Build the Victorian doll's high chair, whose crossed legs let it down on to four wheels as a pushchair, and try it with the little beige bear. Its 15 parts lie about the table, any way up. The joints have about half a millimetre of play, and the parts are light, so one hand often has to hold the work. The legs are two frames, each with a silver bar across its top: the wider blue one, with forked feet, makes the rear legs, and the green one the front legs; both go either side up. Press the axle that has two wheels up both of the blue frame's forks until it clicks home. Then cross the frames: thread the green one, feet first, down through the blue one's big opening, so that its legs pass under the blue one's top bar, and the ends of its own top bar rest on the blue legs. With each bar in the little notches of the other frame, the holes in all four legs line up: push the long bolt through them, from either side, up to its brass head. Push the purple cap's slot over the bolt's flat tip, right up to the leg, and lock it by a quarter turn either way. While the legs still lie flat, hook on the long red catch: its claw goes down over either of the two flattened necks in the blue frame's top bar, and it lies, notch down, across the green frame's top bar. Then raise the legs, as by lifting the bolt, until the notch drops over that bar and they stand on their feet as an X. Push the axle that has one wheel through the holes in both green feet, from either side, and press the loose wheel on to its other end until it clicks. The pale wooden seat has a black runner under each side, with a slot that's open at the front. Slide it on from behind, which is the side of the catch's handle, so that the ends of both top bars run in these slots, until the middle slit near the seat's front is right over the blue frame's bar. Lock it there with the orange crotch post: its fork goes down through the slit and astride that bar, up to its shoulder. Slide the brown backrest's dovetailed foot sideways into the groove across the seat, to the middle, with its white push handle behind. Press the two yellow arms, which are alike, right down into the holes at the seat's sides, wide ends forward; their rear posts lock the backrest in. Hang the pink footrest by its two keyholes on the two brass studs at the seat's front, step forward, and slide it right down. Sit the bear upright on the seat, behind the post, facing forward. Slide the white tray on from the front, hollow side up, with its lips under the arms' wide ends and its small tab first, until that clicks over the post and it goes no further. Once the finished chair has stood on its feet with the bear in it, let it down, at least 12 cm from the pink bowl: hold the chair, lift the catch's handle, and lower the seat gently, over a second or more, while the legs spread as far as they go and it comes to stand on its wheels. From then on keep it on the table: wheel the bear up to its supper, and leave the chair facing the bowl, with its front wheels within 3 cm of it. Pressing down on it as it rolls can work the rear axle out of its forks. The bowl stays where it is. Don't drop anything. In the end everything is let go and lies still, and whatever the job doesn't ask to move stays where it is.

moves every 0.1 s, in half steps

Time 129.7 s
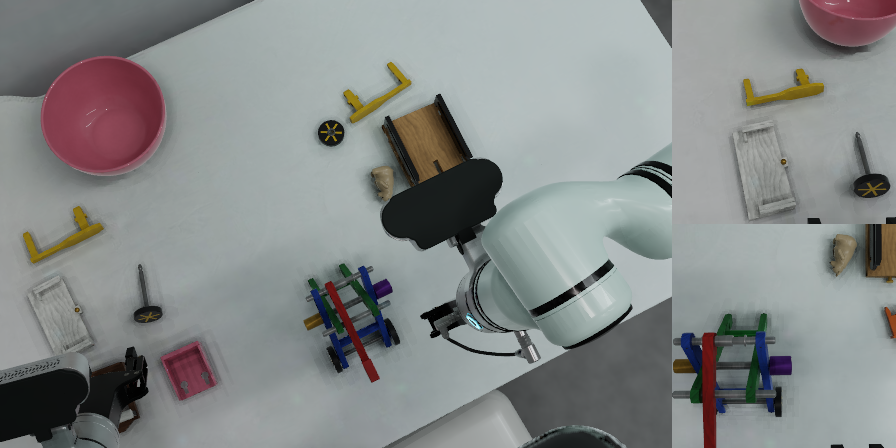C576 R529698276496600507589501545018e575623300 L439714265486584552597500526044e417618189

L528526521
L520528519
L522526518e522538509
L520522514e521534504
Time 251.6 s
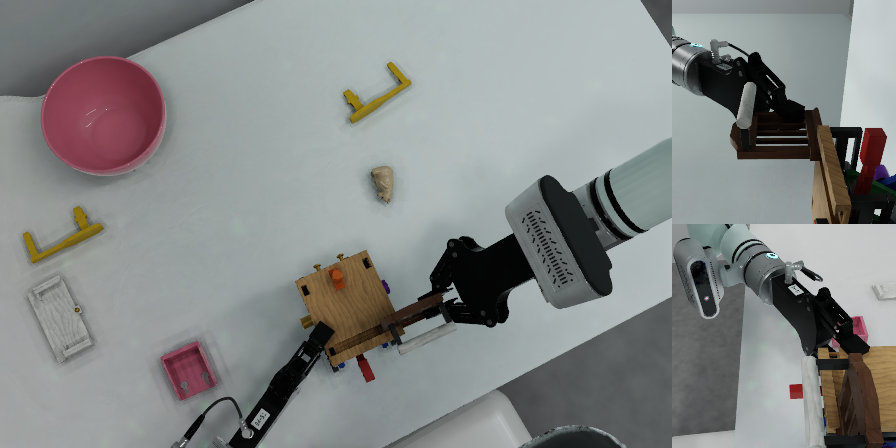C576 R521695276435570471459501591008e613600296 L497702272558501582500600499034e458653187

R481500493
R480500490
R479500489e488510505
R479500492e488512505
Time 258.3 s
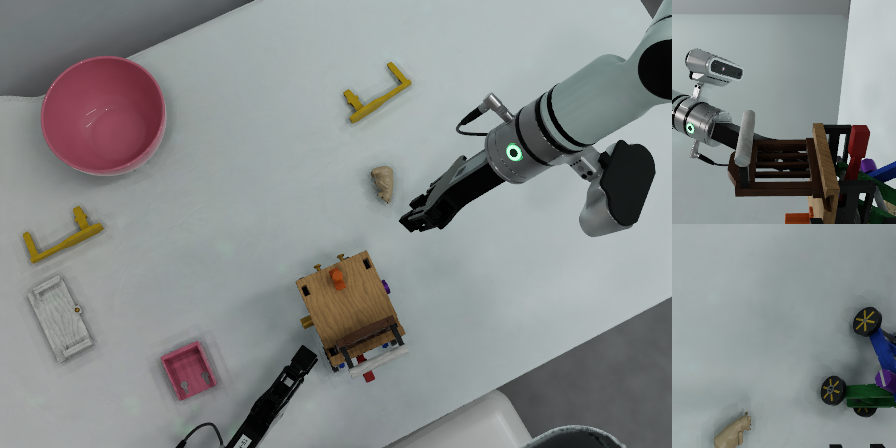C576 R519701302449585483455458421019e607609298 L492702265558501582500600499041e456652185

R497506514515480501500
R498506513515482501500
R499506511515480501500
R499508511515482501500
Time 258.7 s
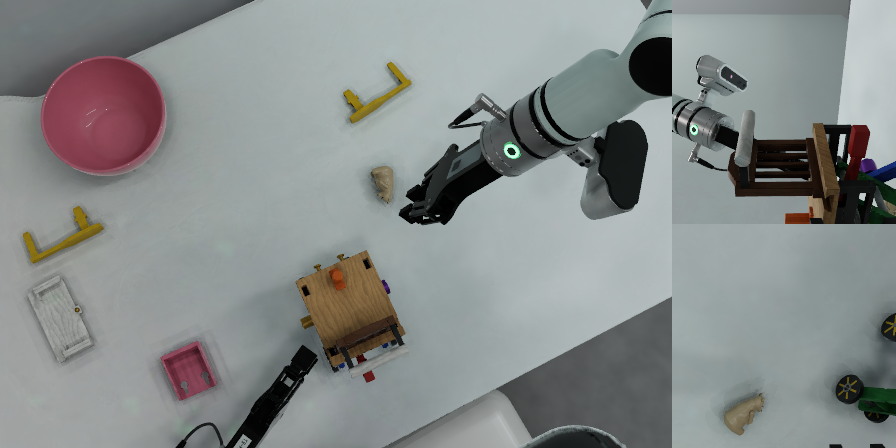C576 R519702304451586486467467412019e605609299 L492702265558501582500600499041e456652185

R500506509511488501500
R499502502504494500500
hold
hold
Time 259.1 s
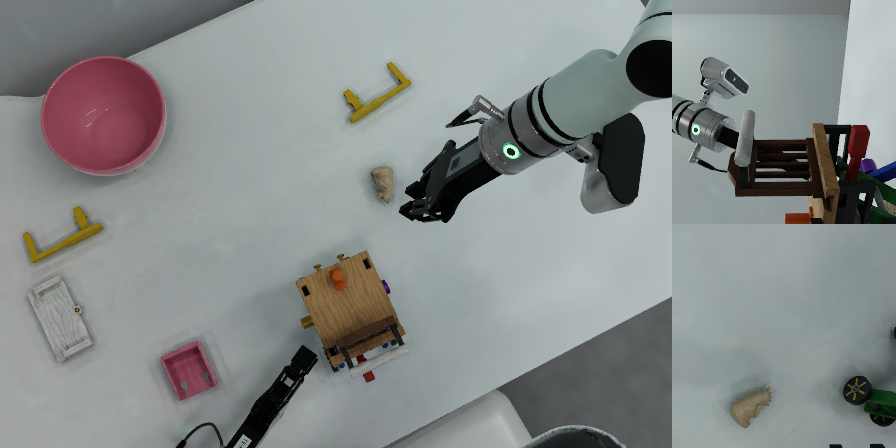C576 R519703305451586487471469409019e605609299 L492702265558501582500600499041e456652185

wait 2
R500504509509488500500
R500510518520474501500
R500512522522470500500
R501512521522470500500
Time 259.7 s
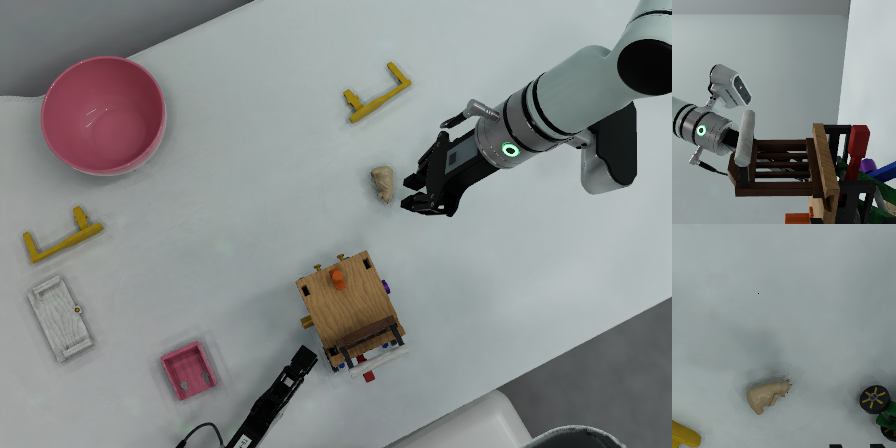C576 R519705308453588490488482402019e603610299 L492702265558501582500600499041e456652185

R500512522522470500500
R500512522522470500500
R498512521523470498500
R499512520523470498500
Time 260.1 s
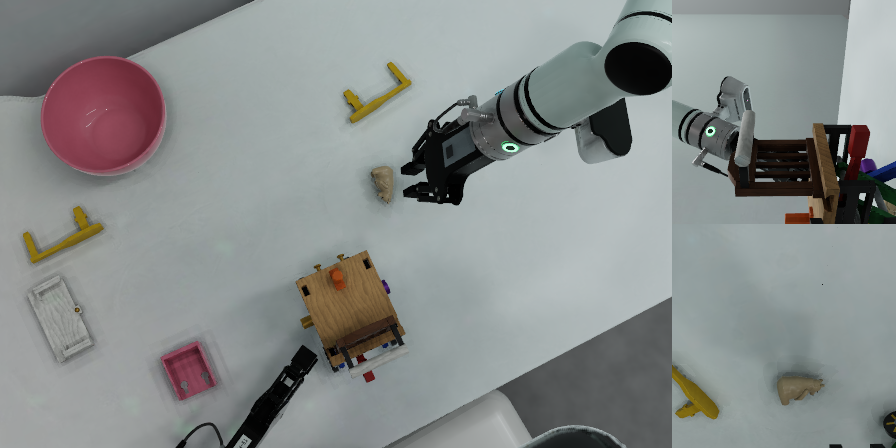C576 R519707312455589493507496400019e602611300 L492702265558501582500600499041e456652185

R498512521523468498500
R500512522523468498500
R500512522523468498500
R501512521521470497500
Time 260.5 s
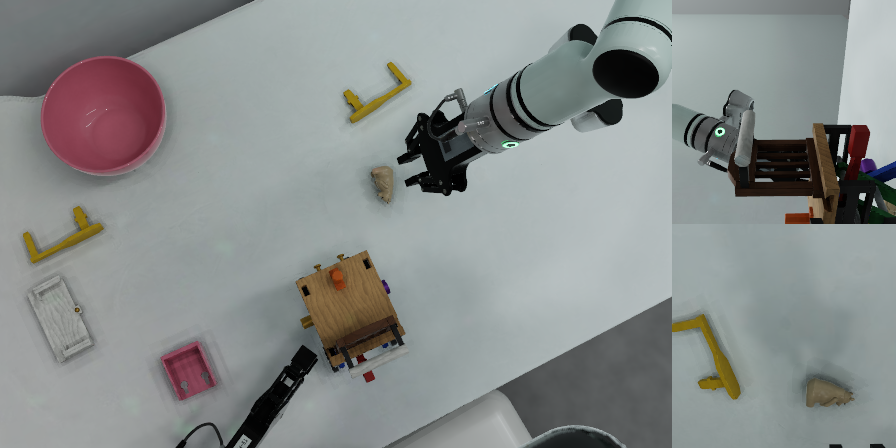C576 R519709316457590498531513406019e600611301 L492702265558501582500600499041e456652185

R500512522521470497500
R498512521522468496500
R500512522522470496500
R498512521522468496500
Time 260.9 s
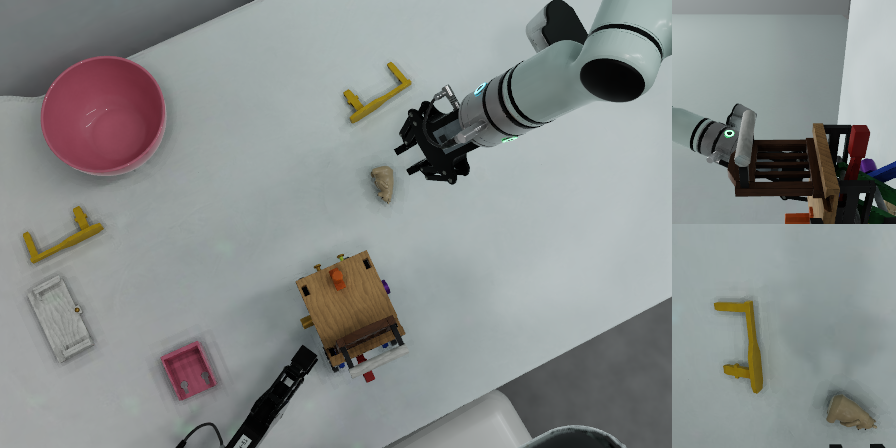C576 R519712321460592504555527421019e597612301 L492702265558501582500600499041e456652185

R501514521521468495500
R498512521521470495500
R500512522522470493500
R498512521522468493500
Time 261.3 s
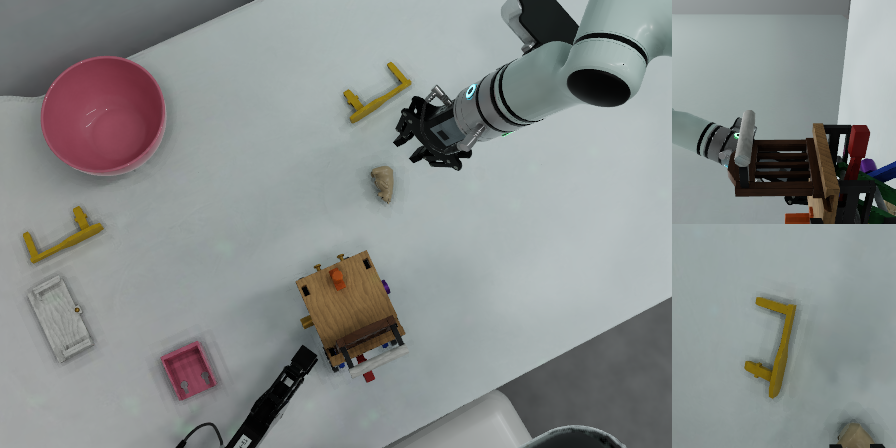C576 R520715325463592509572535440019e594612302 L492702265558501582500600499041e456652185

R498512521522468493500e489512499
R500512522522468493500e492512498
R502514519520468492500
R503514520520470492500
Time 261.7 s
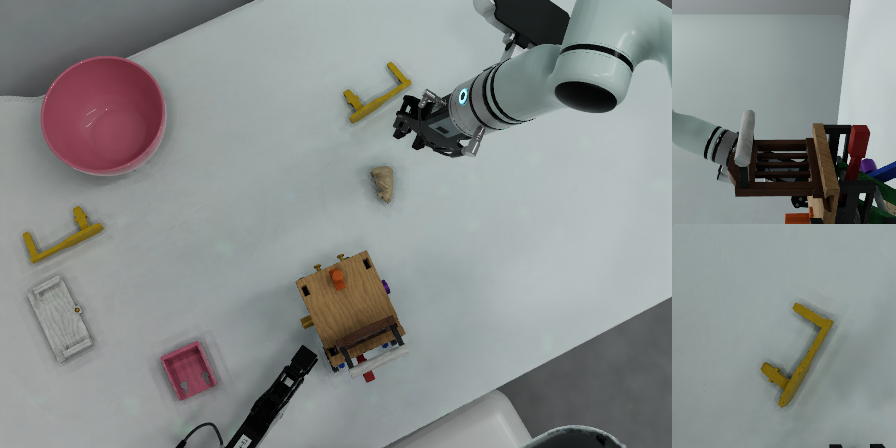C576 R520718330465593515586538465019e592614302 L492702265558501582500600499041e456652185

R499512520520470492500
R499512520519468489500
R498512521519468489500
R496510521521468490500
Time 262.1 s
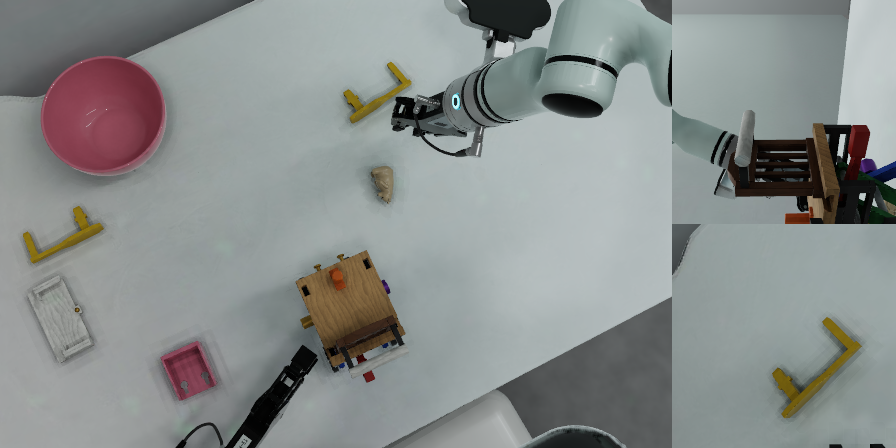C576 R520720334468593520594534491019e589614303 L492702265558501582500600499041e456652185

R499512520520468488500
R499512520520468488500
R498512521519468489500
R500512518517468488500
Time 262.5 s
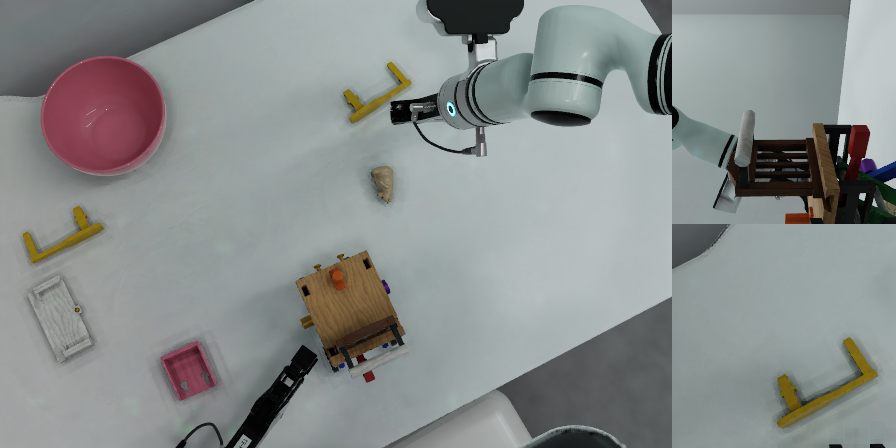C576 R520723338471592525595525518019e585615303 L492702265558501582500600499041e456652185

R498512517518468487500
R496510516518470487500e492518494
R497506510511482492500e499520493
R501506507508486493500
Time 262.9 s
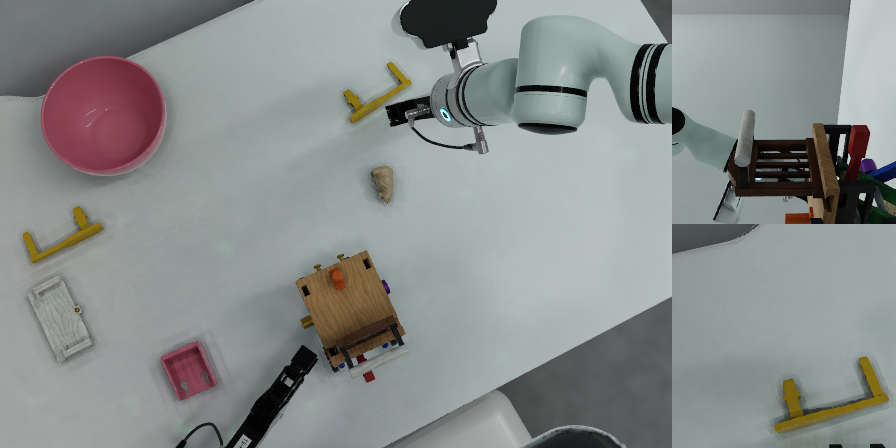C576 R519724340472591530592516536019e583617302 L492702265558501582500600499041e456652185

R506510510512480490500
R500508509512480490500
R500508509513476488500
R496506512516472486500e492516494
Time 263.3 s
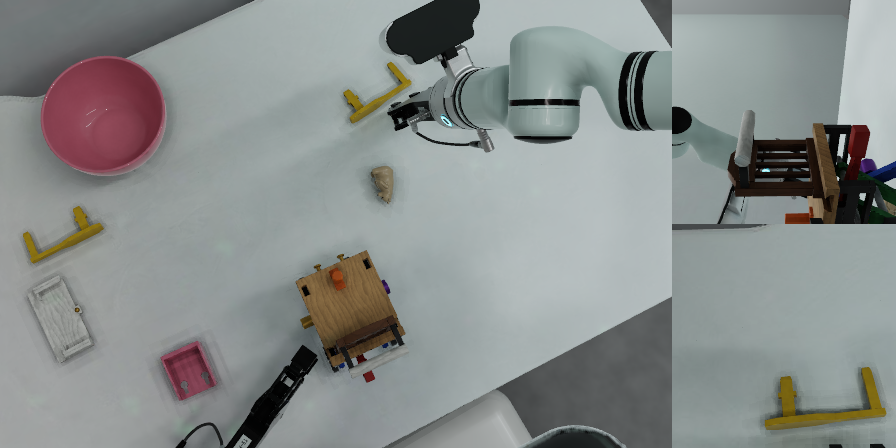C576 R520726342475591533586506550019e581617302 L492702265558501582500600499041e456652185

R498506508509482491500e500518491
hold
R504502500
hold
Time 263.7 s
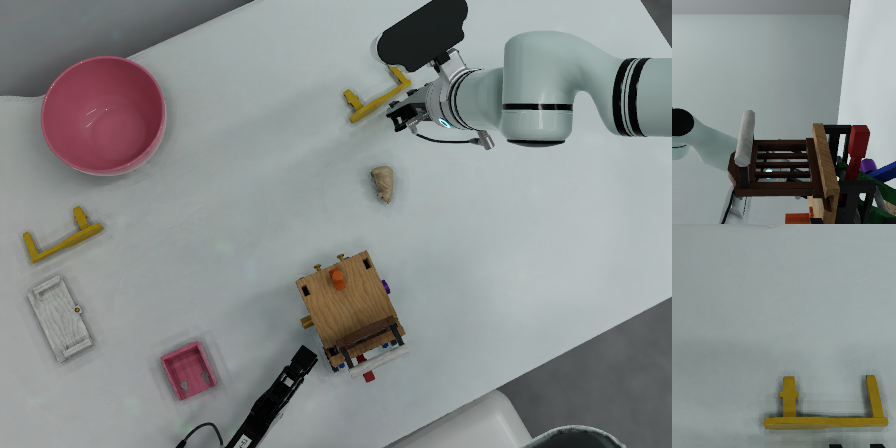C576 R520727343475590535582500557019e581620301 L492702265558501581500600499041e456652185

hold
hold
hold
R505488525
R510476547
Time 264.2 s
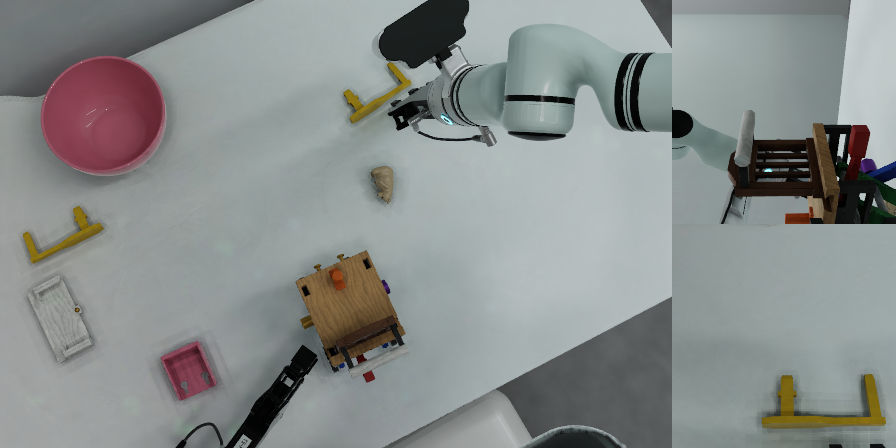C576 R521726345476591534582500558019e581619302 L492702265558501581500600499041e456652185

R506478541
R497504532502502501493
R490522529500500500493
R493520528500502500495
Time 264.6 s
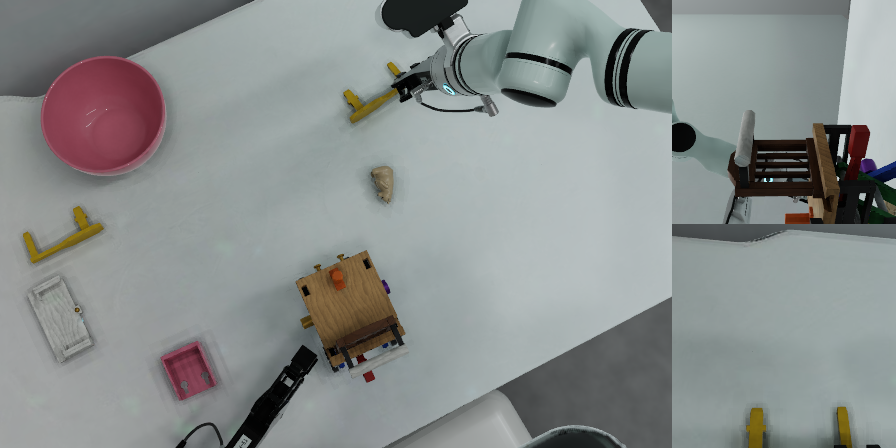C576 R521727353476591535582499557013e578619302 L492702265558501581500600499041e456652185

R489518517
R488518510
R490518506
R490514506
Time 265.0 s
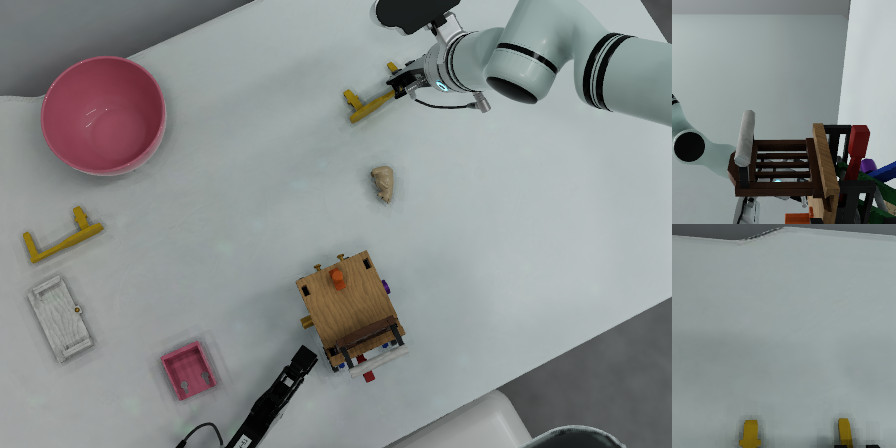C576 R520730355476591535582499557013e574623300 L492702265558501581500600499041e456652185

R493512505
R491512504
R491512504
R491510504
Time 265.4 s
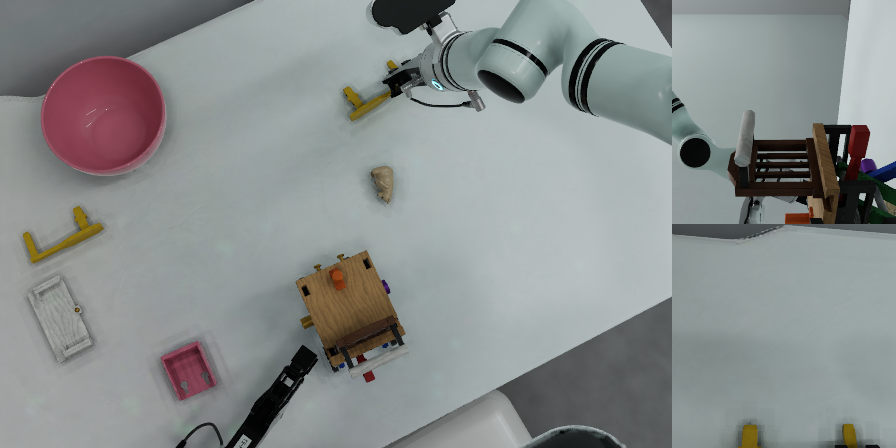C576 R519733356476591535582499557013e571625298 L492702265558501581500600499041e456652185

R495508502
R495502502
R496500500
R496500498499500502488
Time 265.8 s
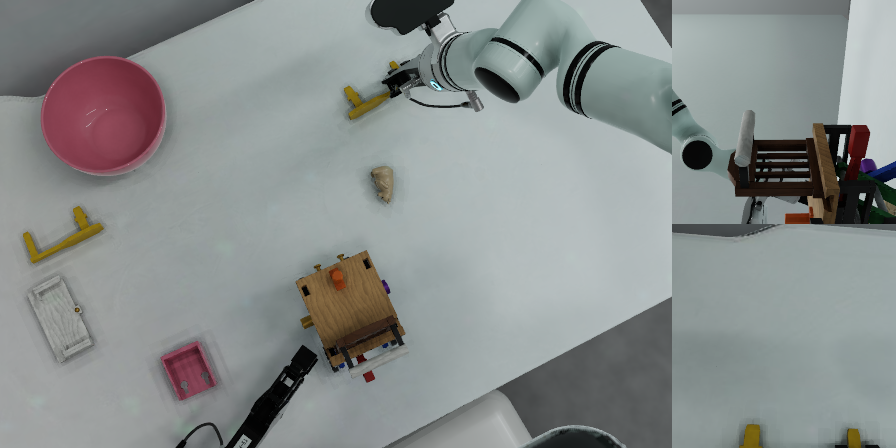C576 R519734356476591535582500557010e569626297 L492702265558501581500600499041e456652185

R496500498499500502488
R498500499500500500494
R500500500500500500494
R498500499500498500494
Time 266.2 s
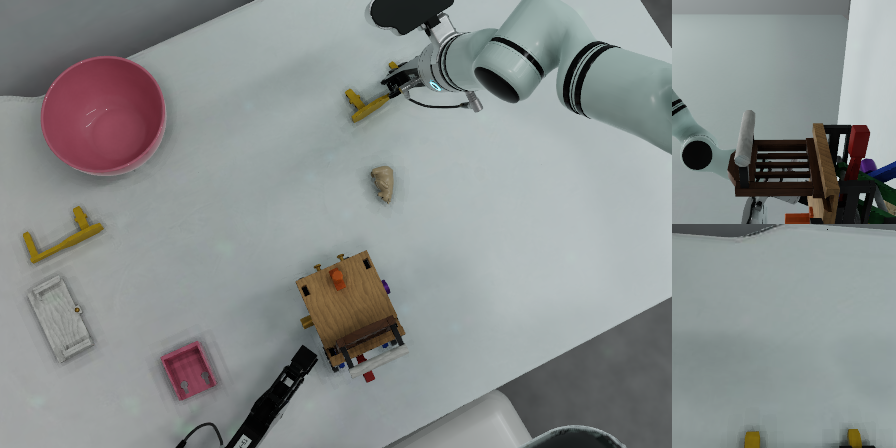C576 R519734356476591535582500557007e569626297 L492702265558501581500600499041e456652185

hold
hold
hold
hold
R500482500 L492476516496506500486
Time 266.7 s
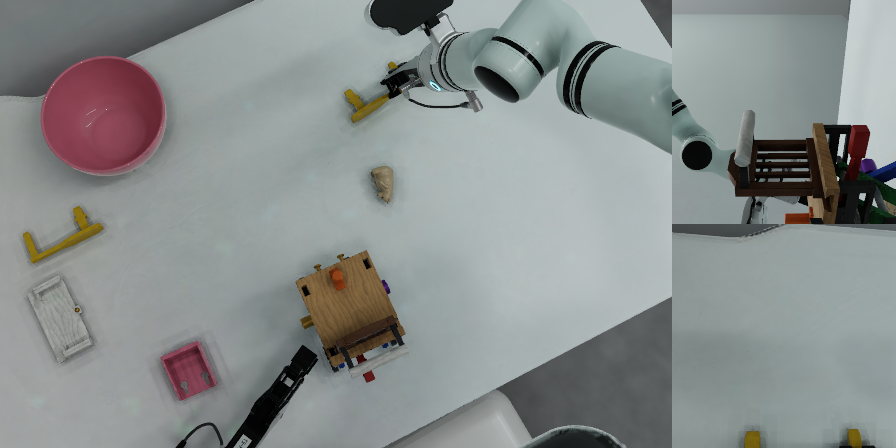C576 R518733356475591535582501557007e570625298 L493702266559501581500600498039e454651184

R500464500 L484454532490512502486
R503458499496504503494 L476442539489518508491
R500460496490512506494 L480450539485524512500
R501468494490512506494 L484454537489522512500
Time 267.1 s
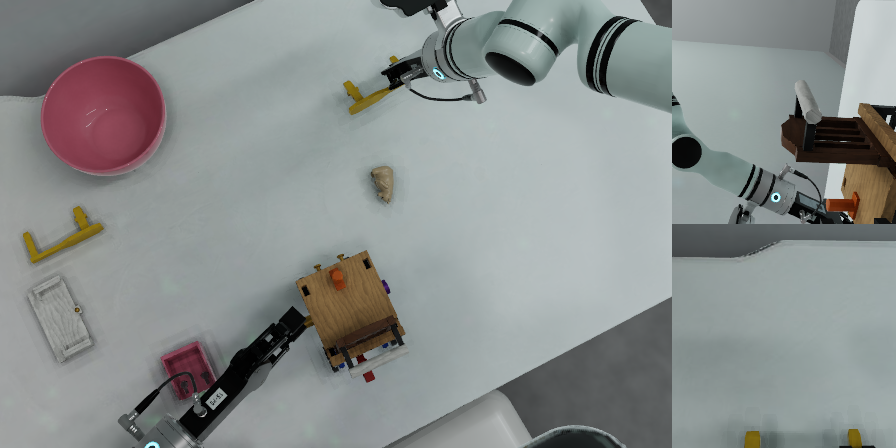C576 R519726355475591532585506552007e575620301 L489691274568510572497599489028e441644179

R497466485487516509494 L489456539487522516500
R497466471481522511494 L495460545482522522500
R498476481487516507494 L495466536493516519500
R498478477486516506494 L496476534493510523500
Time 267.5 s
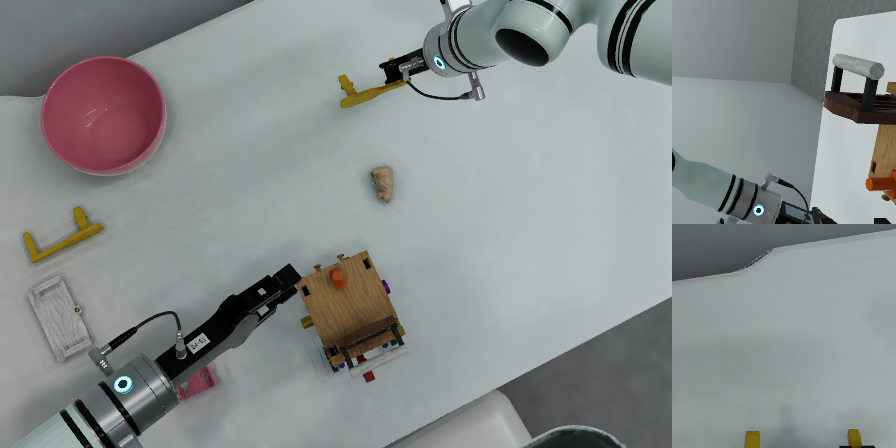C576 R517720350472593526591516539007e578616303 L489684282574525562484597480028e427633187

R497470462479522510494 L500480540483508529500
R497464458477526511494 L501466552485504537500
R498466456476526508494 L500476549486500540500
R497466453476526508494 L500482545487496538500
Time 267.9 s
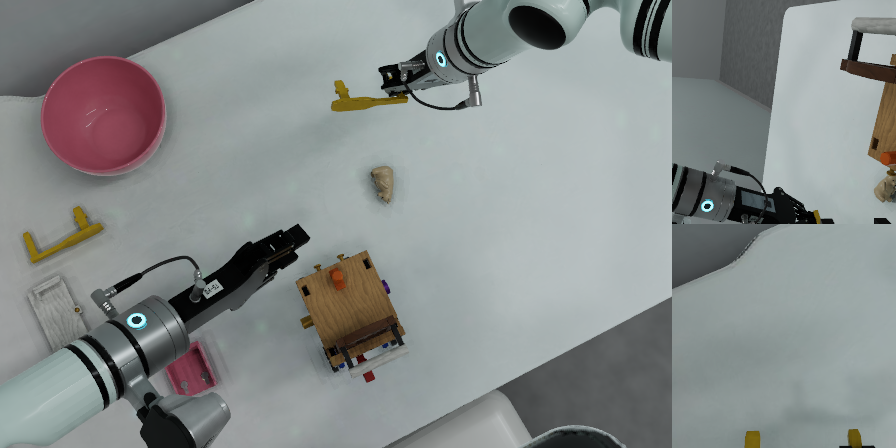C576 R516714342470594515595528517007e582612304 L489681291566550556464587466028e418614201

R495464453477526506494 L498484548487494538500
R495466453477526506494 L501486550489492539500
R495468453477526506494 L503482555490490537500
R494468450475526505494 L503482560488498528500
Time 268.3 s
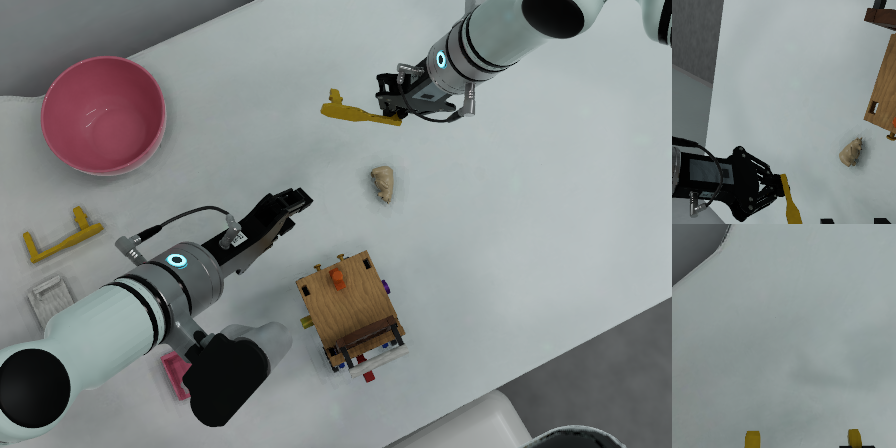C576 R515707332467594505594533493007e585609305 L489680300548570553449571452028e423587225

R500482469486514502494 L504484540492502516500
R502494492 L501496516500500513500
L505504494504498513500
R499488479488512501494 L507502517499492524500
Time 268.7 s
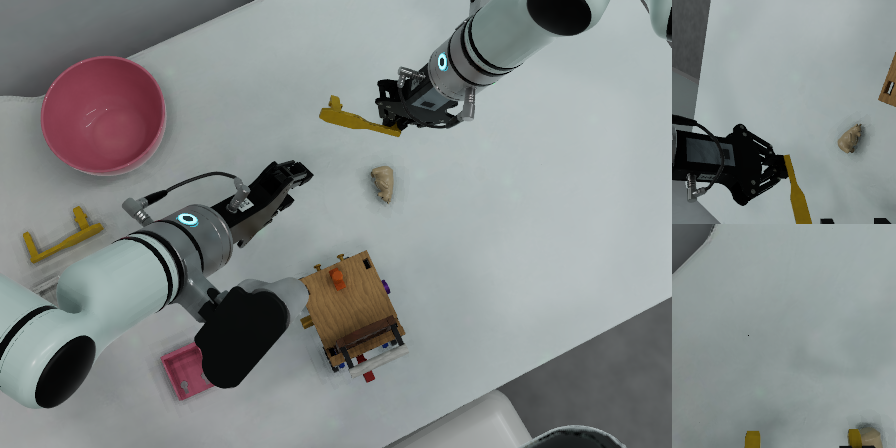C576 R514705329467594502593533488007e586608305 L489679304544574551447567449028e428581231

R496478460479522501494 L510506547493488535500e525554535
R495472453477524502494 L506506586493482541500e558554563
R495480470486514502494 L499498582497482528500e555536555
R496482469484516501494 L502502526496494512500
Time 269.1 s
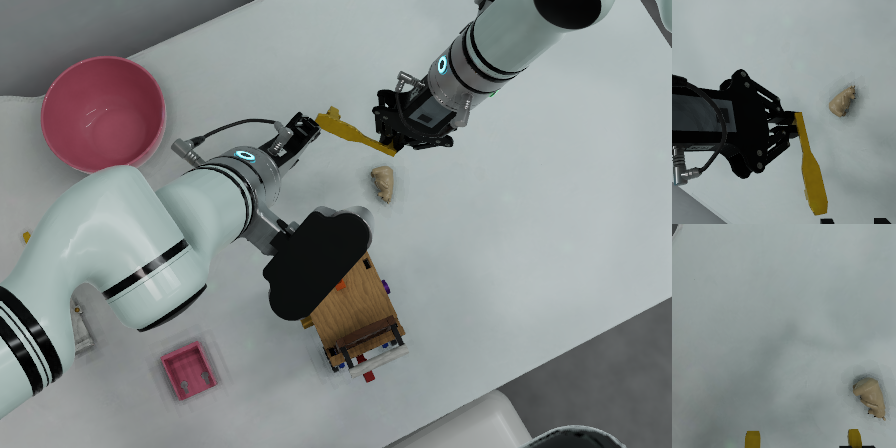C576 R513701321465594494589531467007e588606305 L490681314523584549440552440028e436588239

R495480457479522498494 L504504500
R496484469487514500494
R495486475488512501494e505504498
R497488471485516499494e505506498 Le494516495
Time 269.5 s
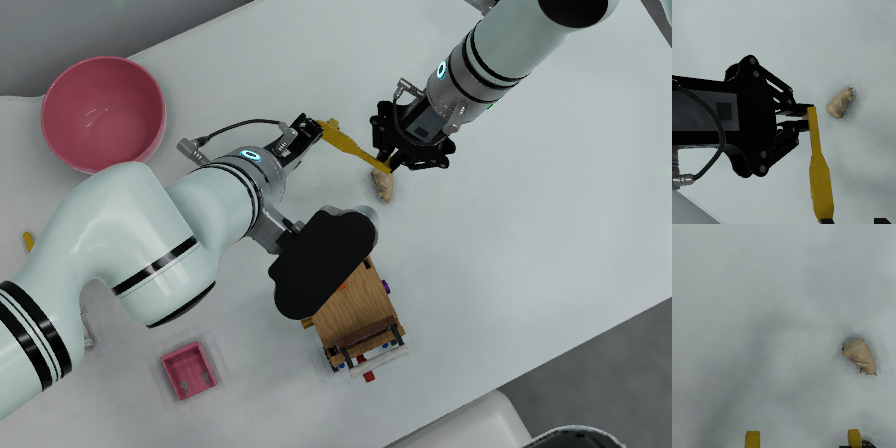C576 R512698315464593488585527454007e588605305 L491681314522584549439551439028e437588240

R498490470485514499494 Le492516494
R497492479489508499494
R497496483492508498494
R499498484492508498494
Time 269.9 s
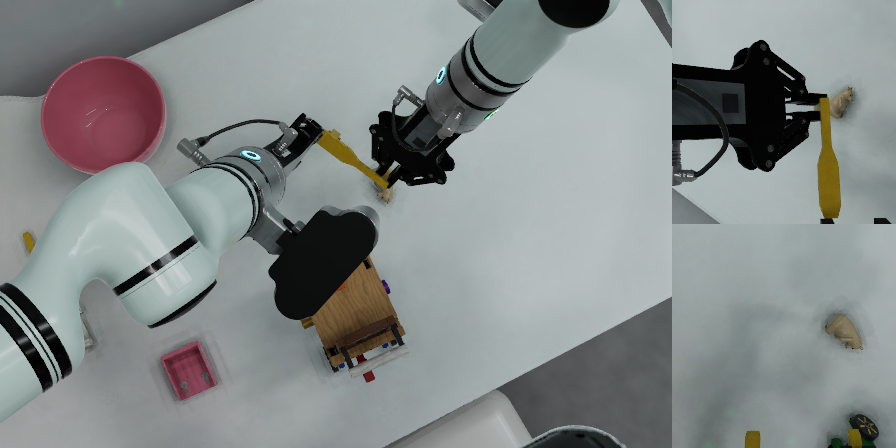C576 R511696310464592483580522445007e589606305 L491681314522584549439551439028e436590240

R497496483491506500494
R497498483492508498494
R497498485492510498494
R497498483492506498494
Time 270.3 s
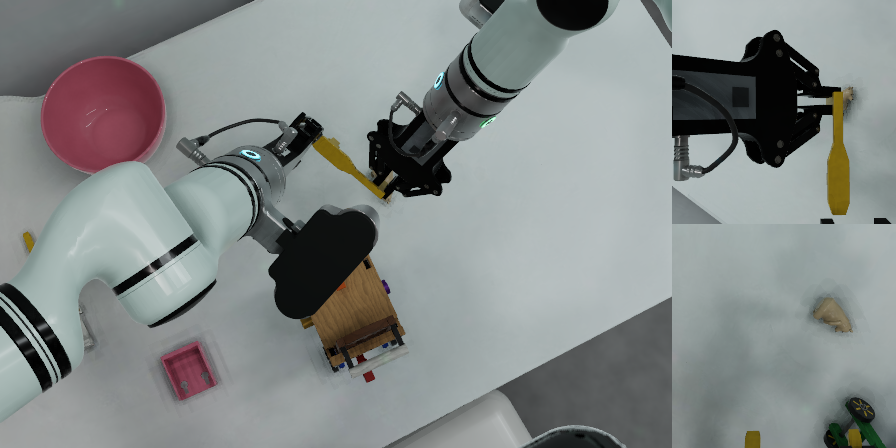C576 R511696307463591480577517438007e589606305 L491681314522584549439551439028e436590240

R499498488494504499494
R500500496
hold
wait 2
L513506493
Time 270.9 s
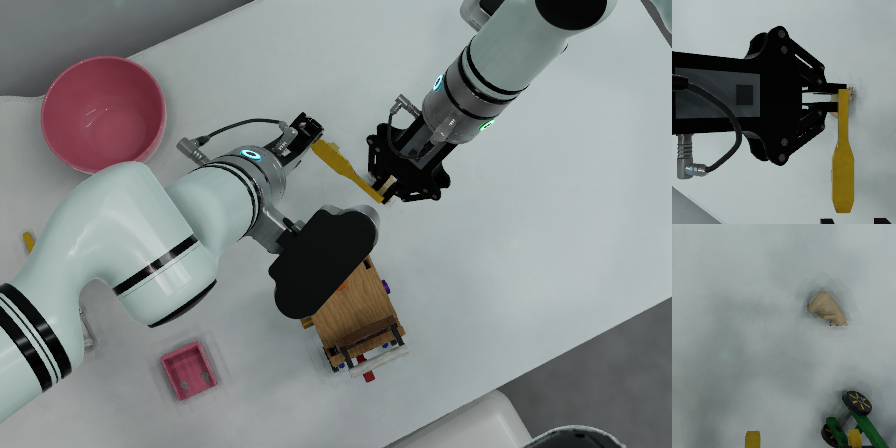C576 R510695306463591479576516437007e588606305 L491681314522584549440551439028e436591240

L524514488498500499500
L526524493
L515526505
L506522510
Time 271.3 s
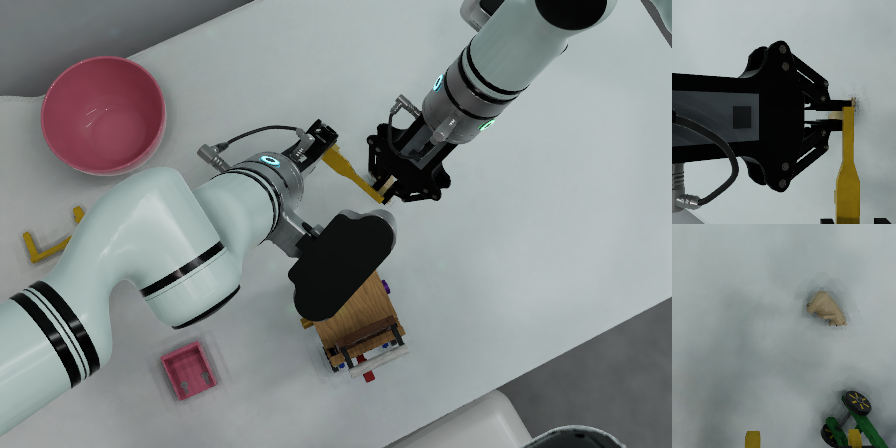C576 R510695306463591478576516437007e588606305 L494685314523585548440551439028e439593241

L507516508
L505514507
L504514506e505522503
L504510502e503520499
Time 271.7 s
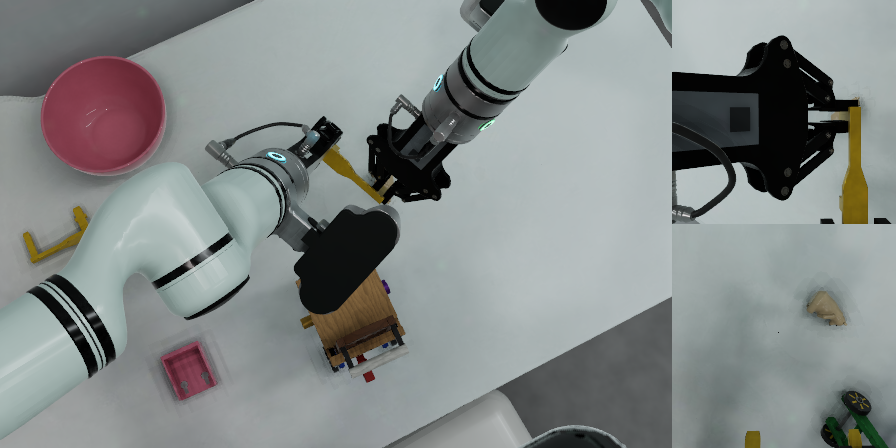C576 R510695306463591478576516437007e588606305 L495687315523584548439551439028e440596242

L504510502
L504512506
L504510506
L502506501
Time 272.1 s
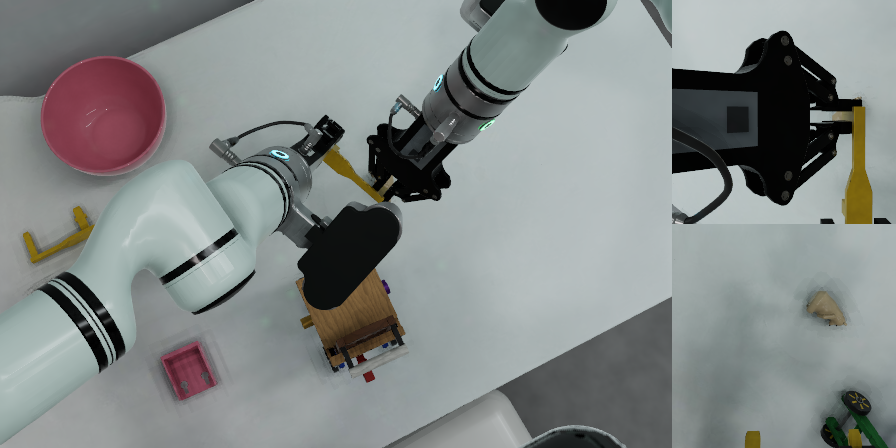C576 R510695306463591478576516437007e588606305 L495689317523585548439551439028e441598243

hold
L500502500499500502472
L500502500500500500472
L501500498500502500484
